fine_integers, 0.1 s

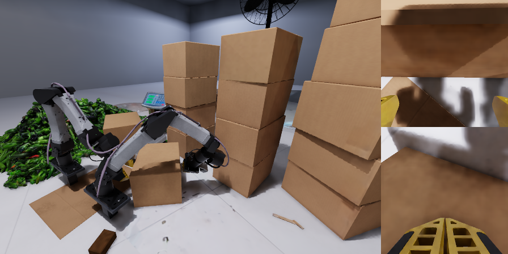R 319 -362 118, 6 66 -75, -68 -52 -52, 0. L 150 -136 117, 42 -48 -77, -77 -63 -2, 94. Camera -238 -755 615, 78 50 -36, 54 -84 0
31912,-36218,11835,-22520,9115,2643,0,14959,-13585,11650,24609,-11764,8979,9400

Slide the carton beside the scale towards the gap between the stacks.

30281,-33950,12598,-22541,9019,2784,0,17106,-16576,13235,24201,-11519,9392,9400
